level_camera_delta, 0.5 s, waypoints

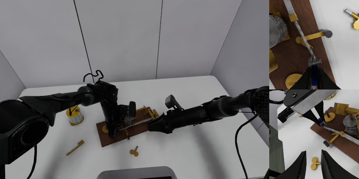R 57 509 336, -91 42 1, 25 50 83, 19. L -87 570 364, 6 100 -1, 2 -1 -100, 7. Camera 635, -1 69 73, 100 1 0

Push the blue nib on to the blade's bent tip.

R500500500500500500499 L502499500500500500515
